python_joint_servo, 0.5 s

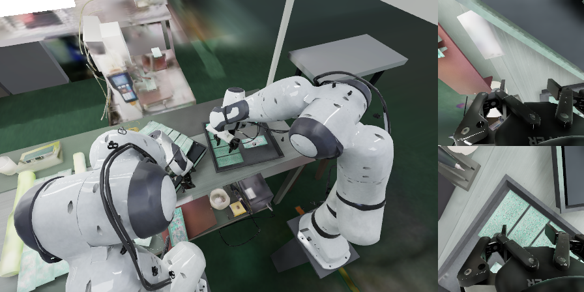R joints 48 24 -28 -122 33 135 53, 513 -82 85, -11 18 -98, 86 51 0, 75. L joints 31 8 -48 -147 -26 148 113, 401 124 88, -11 -30 -95, 94 -35 0, 79. Camera -52 179 956, 55 -22 -81, -38 -93 0
right.servo_j([0.835, 0.413, -0.495, -2.121, 0.574, 2.361, 0.927])
right.gripper.move(0.075)
left.servo_j([0.535, 0.134, -0.839, -2.572, -0.450, 2.591, 1.981])
left.gripper.move(0.079)

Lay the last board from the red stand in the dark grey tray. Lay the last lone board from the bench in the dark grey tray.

right.servo_j([0.932, 0.361, -0.450, -2.171, 0.530, 2.380, 0.917])
left.servo_j([0.627, -0.025, -0.791, -2.677, -0.559, 2.502, 2.242])
left.gripper.move(0.084)
